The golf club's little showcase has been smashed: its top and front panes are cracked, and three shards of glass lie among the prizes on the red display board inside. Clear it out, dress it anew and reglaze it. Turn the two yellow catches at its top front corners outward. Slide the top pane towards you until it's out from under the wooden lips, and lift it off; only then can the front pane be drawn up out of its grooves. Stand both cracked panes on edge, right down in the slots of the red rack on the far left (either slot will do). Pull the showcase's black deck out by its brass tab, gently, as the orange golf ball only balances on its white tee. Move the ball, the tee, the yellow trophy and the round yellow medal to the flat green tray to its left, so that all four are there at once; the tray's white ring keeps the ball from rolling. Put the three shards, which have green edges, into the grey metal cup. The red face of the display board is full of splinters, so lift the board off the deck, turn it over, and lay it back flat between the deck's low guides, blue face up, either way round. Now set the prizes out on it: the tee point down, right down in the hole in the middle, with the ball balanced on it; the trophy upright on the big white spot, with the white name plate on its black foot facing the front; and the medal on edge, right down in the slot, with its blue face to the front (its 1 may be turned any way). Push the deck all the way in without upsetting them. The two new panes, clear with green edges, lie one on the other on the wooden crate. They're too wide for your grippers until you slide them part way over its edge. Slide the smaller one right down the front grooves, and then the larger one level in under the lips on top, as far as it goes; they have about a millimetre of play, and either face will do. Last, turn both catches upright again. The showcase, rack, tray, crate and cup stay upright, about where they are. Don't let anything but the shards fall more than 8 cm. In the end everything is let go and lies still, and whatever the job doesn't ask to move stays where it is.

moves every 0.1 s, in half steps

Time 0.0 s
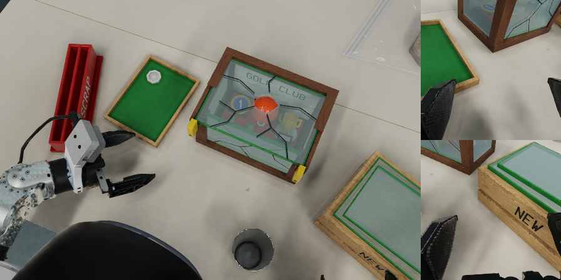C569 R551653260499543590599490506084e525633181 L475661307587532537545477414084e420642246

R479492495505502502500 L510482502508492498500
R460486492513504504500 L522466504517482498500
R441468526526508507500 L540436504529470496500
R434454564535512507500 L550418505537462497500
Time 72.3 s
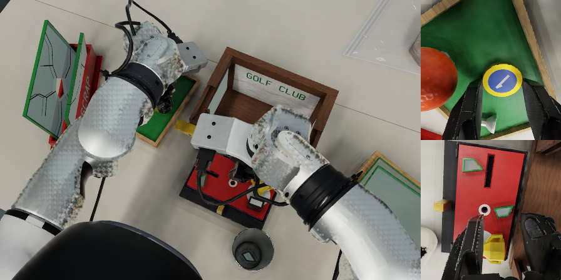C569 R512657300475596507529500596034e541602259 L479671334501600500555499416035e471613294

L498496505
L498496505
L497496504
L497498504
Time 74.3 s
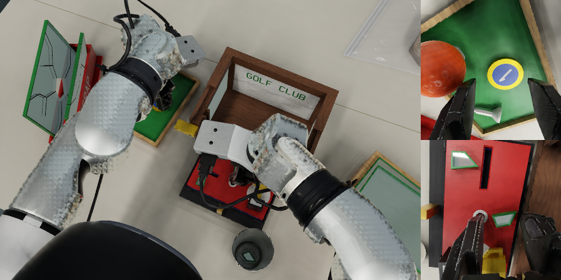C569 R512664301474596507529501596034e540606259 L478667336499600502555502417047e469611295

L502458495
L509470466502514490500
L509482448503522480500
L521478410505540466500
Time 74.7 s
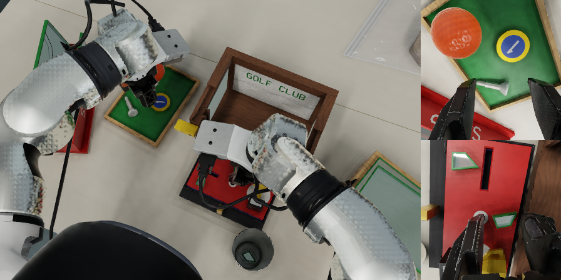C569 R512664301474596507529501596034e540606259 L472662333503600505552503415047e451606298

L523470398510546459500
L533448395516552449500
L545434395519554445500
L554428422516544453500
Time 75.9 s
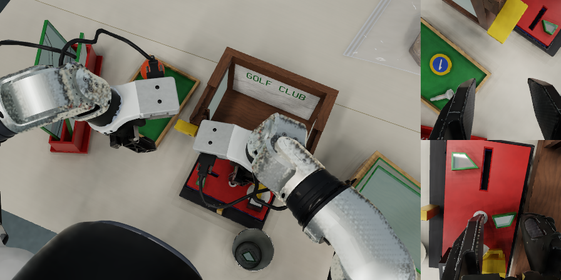C569 R512664301474596507529501596034e540606259 L480649311540591508518501402047e427605290

L509494495
L506496495
L503500496
hold
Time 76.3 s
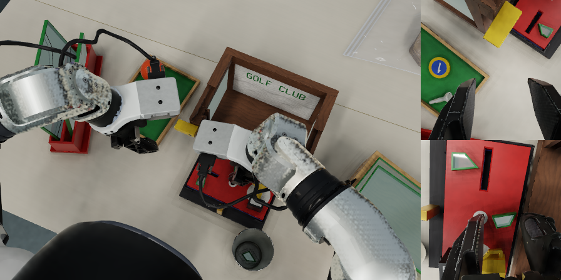C569 R512664301474596507529501596034e540606259 L481648310541591507517500401047e427605290

hold
hold
R500500500500500500479 L500500500500500500486
R500500500500500500479 L500500500502500499486
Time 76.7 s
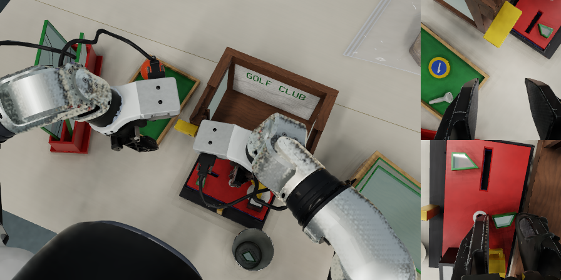C569 R512664301474596507529501596023e540606259 L481648310541591508517501401038e427605290

R500500500500500500489 L500500500500500500492
R500500500500500500493
R500500500500500500493
R500500500500500500493
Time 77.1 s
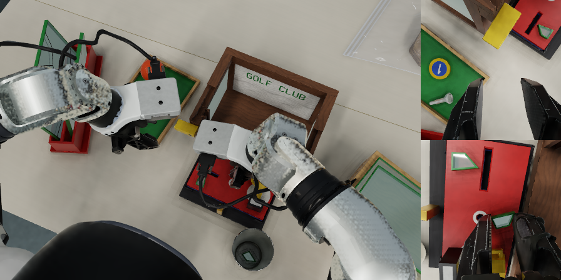C569 R512664301474596507529501596021e540606259 L481648310542591508517501401034e426605290

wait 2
R502482499
R503464501
R519436492500500504490 L504506478501502493500
R531418482501498511490 L511512456501504488500
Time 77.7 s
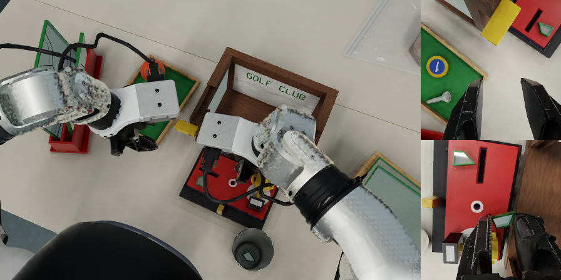C569 R515656301474596510530499595021e542601257 L480650308542590507517500401034e426606289

R544404463502496517504 L536524422502512474500
R538398451504492521500 L562528407506516461500e470522473
R526414421504488521490 L577528432505516459500e489536488
R519428398503486519490 L591518466506514461500
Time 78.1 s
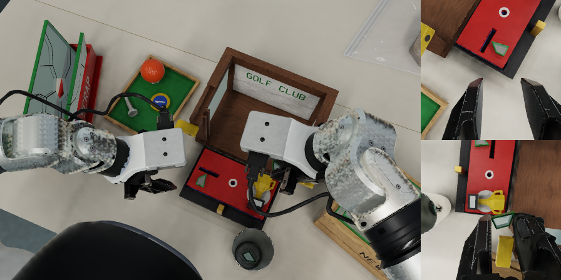C569 R525639292465593513529498596021e553593244 L490655295560580504508498400034e422611286

R500470378501486520504 L568516496505510475500
R486502374501486520500 L541516505505504484500
R461536401500488518490 L515510508503500494500
R441548434504488516490e514534461 L505506502
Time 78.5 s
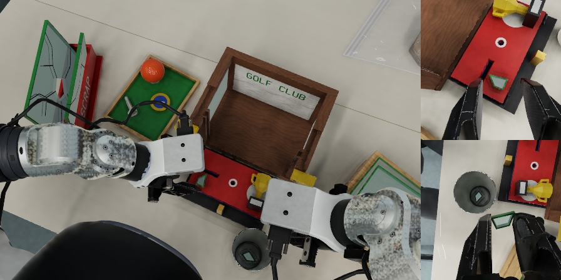C569 R523640272456589511524500597021e559593226 L498657295567574504506501400034e425617288

R441548461503490514504e508536489
R456536476503496510500
R474526489503496505490
R486526491
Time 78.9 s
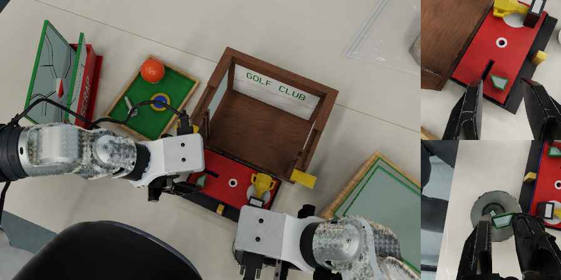C569 R516646269451586511521499598021e560597226 L498657296567574505506501400034e425617288

R496518493498500501504
R500510496
R500508496498500501490
R502506495
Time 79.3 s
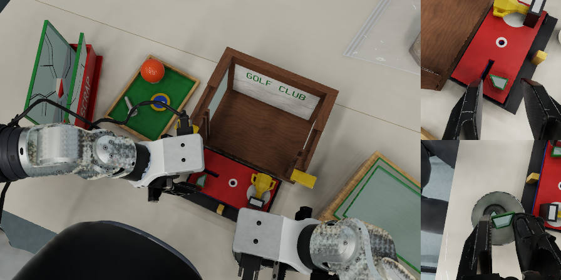C569 R516648269450586511521499598021e560598226 L498657296567574505506501400034e425617288

R500506496498502501504
R500506496
R501504497498502501490
hold
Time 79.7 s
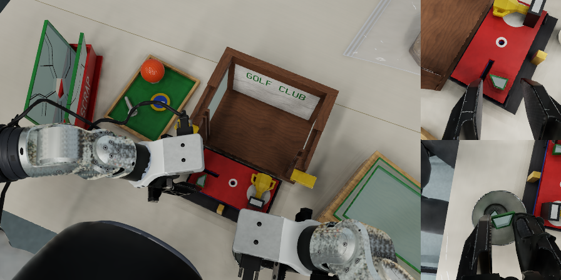C569 R516648268450586511521500598021e560598226 L498658296567574504506501400034e425617288

R499500498498500501504
hold
R500500500500500500490
R500500500500500500514 L503514501500508500500
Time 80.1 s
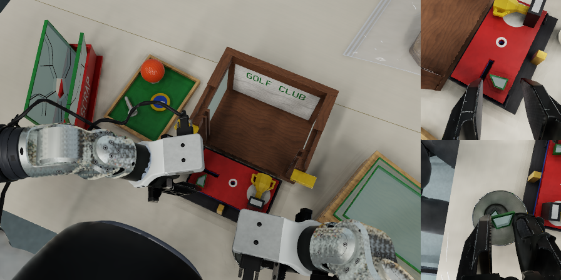C569 R516648268450586511522500598022e560598226 L498658295567574504505500400034e425617287

R500500500500500500512 L505530502500516500500
R500500500500500500508 L505538504500512500500
L501538506503506501500
R500492500 L500524504
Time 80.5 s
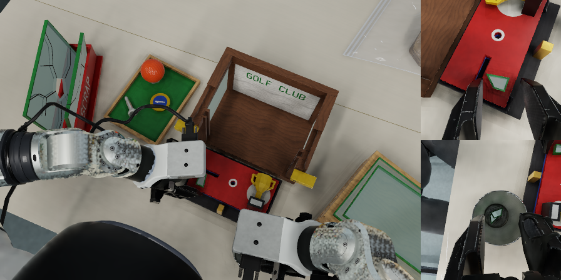C569 R516648268450586511522500598032e560598226 L498664295567574499499500400034e426620287

R499484498 L500510504
R513458516499512498500
R526436529498524496500
R547414550496542493500
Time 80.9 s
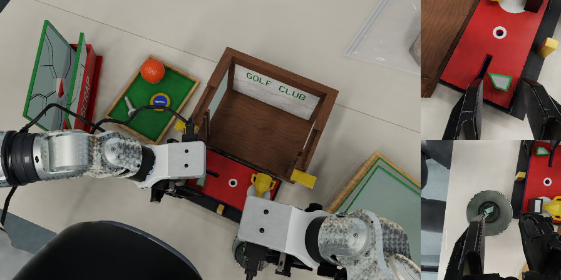C569 R519640272454587516529498596032e560594227 L498664296567574500498501400034e426620287

R562406562495554494500
R564424566493558495500
R562450562494556497500
R549476547494544497500
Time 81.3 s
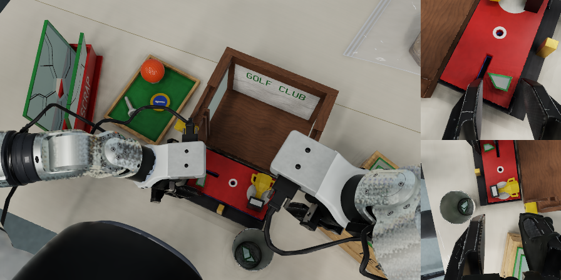C569 R528628283463589525556500583032e558589232 L498664296567574500498501400034e426620287

R541486535495532496500
R523492517499518498500
R512496510501508497500
R506496503
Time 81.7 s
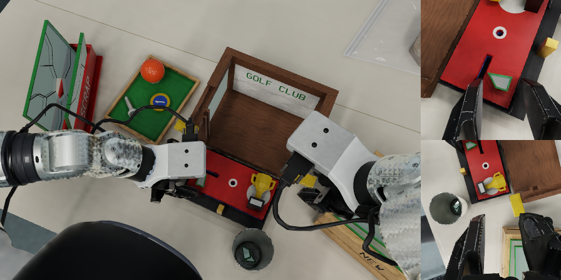C569 R532628285467590527564501576032e557588234 L498664296567574500498501400034e426620287

R502496504
R502496504
R502496504
R502496504
R502498504
hold
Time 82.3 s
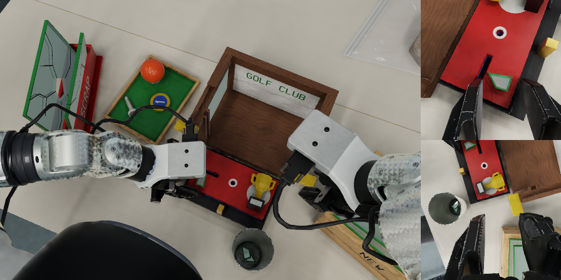C569 R532627285467590527565501576032e557588234 L498664296567574500499501400034e426620287

hold
hold
hold
L500500500500500500478
L500500500500500500478
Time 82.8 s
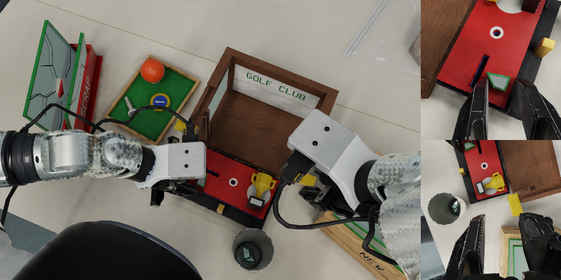C569 R532627286467590527565500576032e557588234 L498664295567574498498500400021e426620287

L500500500500500500488
L499500503500498500495
L499500503500498500495
L499500503500498500495
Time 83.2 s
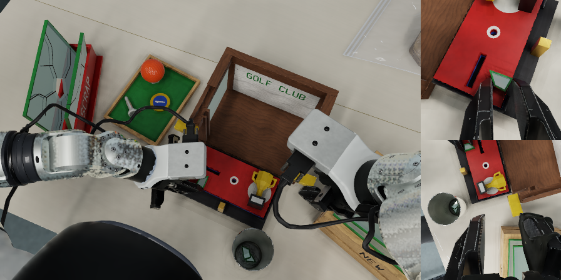C569 R532627286467590527565500576032e557588234 L499664295567574499498500400018e426620287

L499488503500500500505
L498478501
L500470500
L502466495
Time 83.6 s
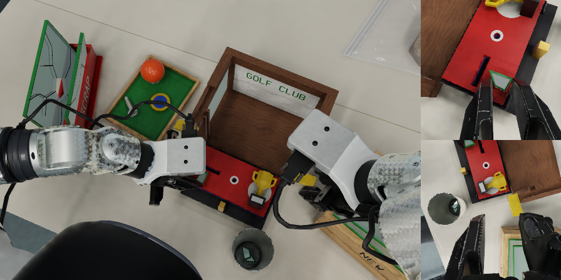C569 R532627286467590527565500576032e557588234 L498661296567574500499501400018e426618288

L509454479497512499500
L517444464497524499500
L533424438496540497500
L541412420495550496500
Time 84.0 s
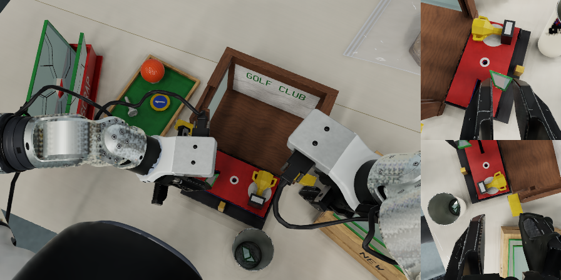C569 R532627286467590527565500576032e557588234 L504649291568572490483503401017e430615291

L552432401494552497500
L555462390495548498500
L546500406495532503500
L533524429497518504500
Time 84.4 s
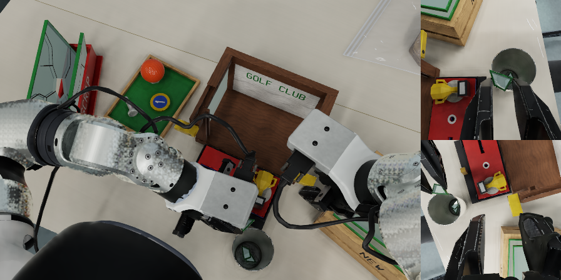C569 R532627286467590527565500576032e557588234 L514642273565570471458501409017e444615297

L522532452497510504500
L520530460499508503500
L510528477
L504526491
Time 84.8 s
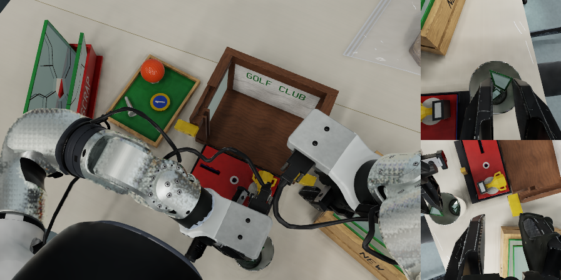C569 R532627286467590527565500576032e557588234 L516647266563571467454500411017e450619296

L501518502
L504506498
hold
hold
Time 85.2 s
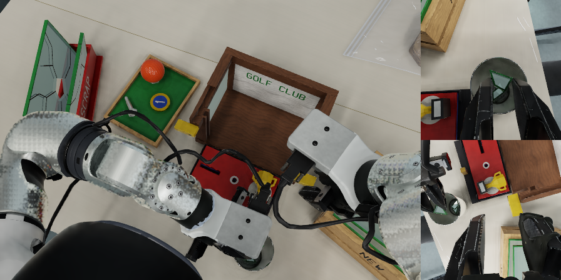C569 R532627286467590527565500576032e557588234 L517649267563571468454500411017e450620296

hold
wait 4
R500500500500500500508 L501498502502500499514
R500500500500500500508 L501500502500500500512
L500500500500500500507
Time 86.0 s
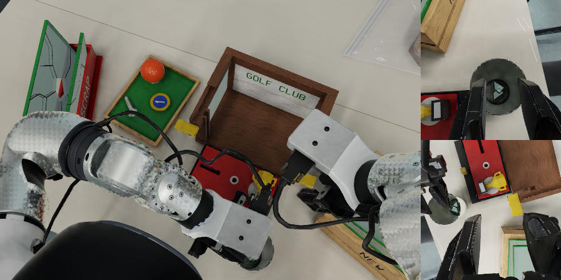C569 R532627286467590527565500576039e557588234 L517649267563571468454501411028e450620296

hold
hold
hold
hold
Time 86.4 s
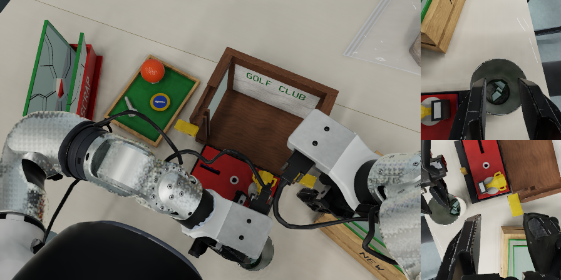C569 R532627286467590527565500576039e557588234 L517649267563571468454501411028e450619296

hold
L501492502
L500484504
L484480517502498504500
L468480530503496505500
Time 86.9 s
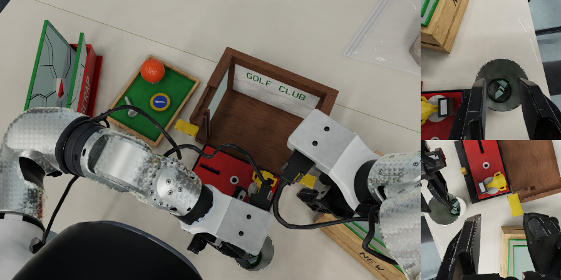C569 R532627286467590527565500576039e557588234 L516647269563572470455501411028e448617296

R497498499501486497500 L441474556507494510500
R493498499503470492500 L425464568508494511500
R487496500503446485500 L415460583512492514500
R481496499505430479500 L418458588511490517500
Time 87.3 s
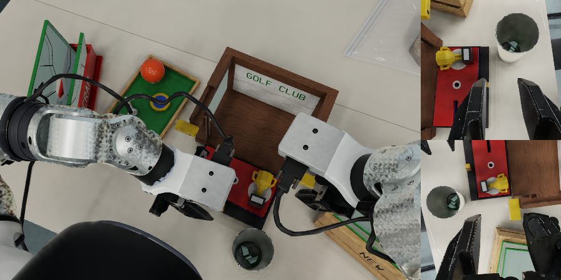C569 R530626286467592522547496588039e556587235 L502641282557579477460502408028e436608295

R479502499506418477500 L423466599511484521500
R483508498505416475500 L430472604510478524500
R483516498505416475500 L447490598507472526500
R483524498506416477500 L465502588504468525500
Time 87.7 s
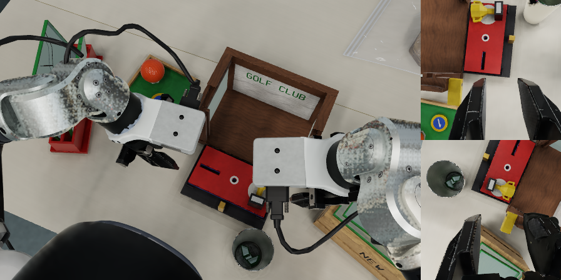C569 R526628286472595510497489599039e555588239 L491636298548587488471503404028e430600292

R481536499506416477500 L480510565501472520500
R481546499506416477500 L487510548501478515500
R482558500506416477500 L492506527500488509500
R484566499506416477500e484514533 L495502516500494504500
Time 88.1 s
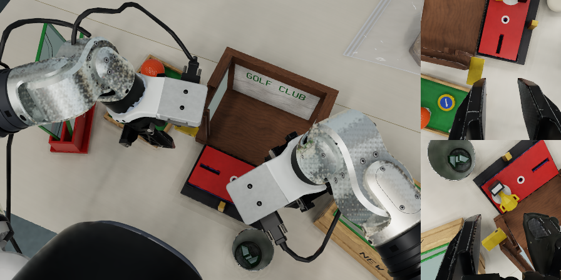C569 R522636286482598501447489584039e553591244 L490638305542591492481500402028e433599293

R484576499506416477500e482516534 L496502509
R485584497504416478500 L498500505
R487576498503430480500 L498498505
R492564497502444483500 L498498505
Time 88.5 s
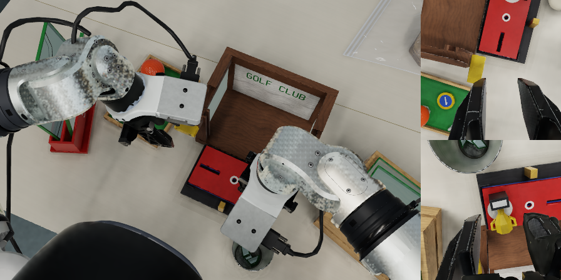C569 R519650286495600499414496550039e549595250 L489638306541591492481500402028e433599293

R497542499503462489500 L500498504
R497530499501474493500
R499516498501486497500
R499508498
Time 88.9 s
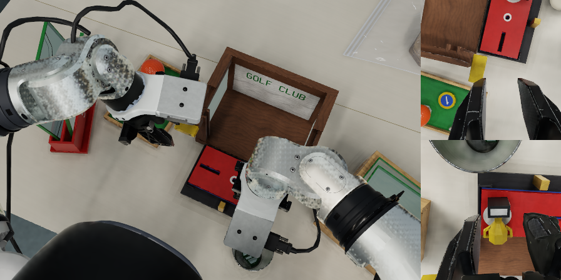C569 R519654287499600500407499536039e548597253 L489638306541591493482500402028e433599293

Re498492501
Re498492501
hold
R498500496
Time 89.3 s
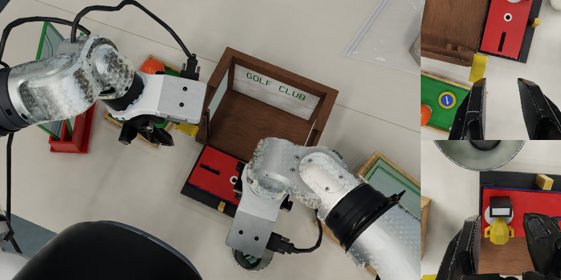C569 R519655287500600501407500536039e547597253 L489638306541591493482501402028e433599293

R496498497
R496500497
hold
hold
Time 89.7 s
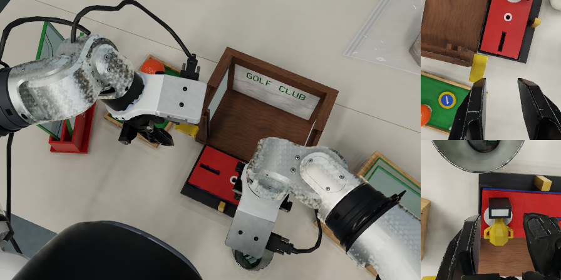C569 R519655286499600500407499536039e547597253 L489638306541591493482501402028e433599293

hold
R502518504
R505536509
R507546510499500498500
R508546507
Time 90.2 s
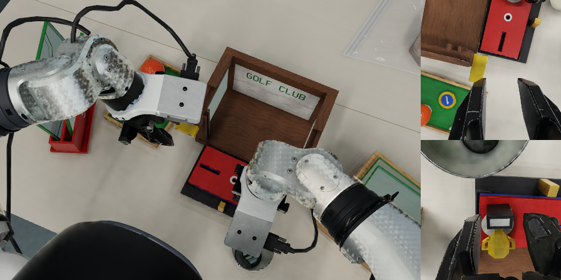C569 R518660287498600499407498537039e547600254 L489638306541591493482501402028e433599293

R507528505
R506514503
R504504503
hold
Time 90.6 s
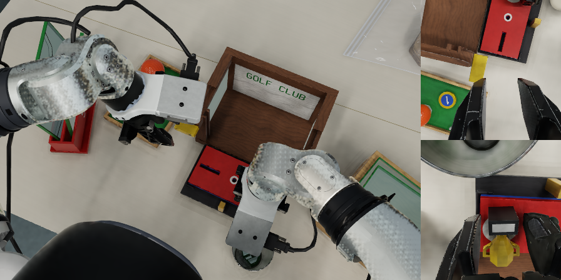C569 R519663287498600499407499537039e546601254 L489638306541591493482501402028e433599293

hold
hold
hold
hold
hold
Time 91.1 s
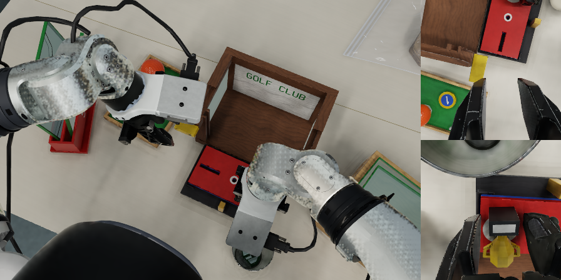C569 R519663287499600499407499537039e546601254 L489638306541591493482501402028e433599293

hold
R500500500500500500475 L500500500500500500511
R500500500500500500475 L500500500500500500511
R500500500500500500486 L500500500500500500506
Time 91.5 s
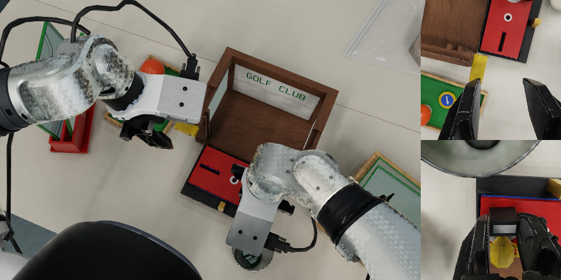C569 R519663287499600499407499537024e546601254 L489638306541591493482501402038e433599293

R500500500500500500492
R499500498500500500492
R500500500500500500492
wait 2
R499488498
R499474498
R498464501
R495458503
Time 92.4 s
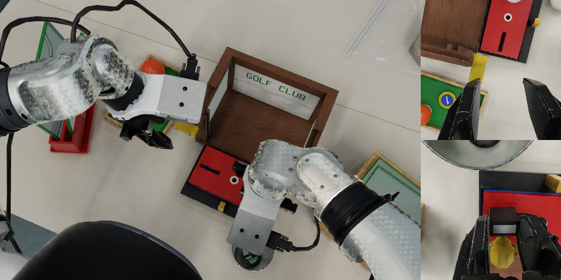C569 R520660288500600500407500537024e547599253 L489638306541591493482501402039e433599293

R490458507512490498490
R487456514525482491490
R483446524544468484490
R480436531555462480490
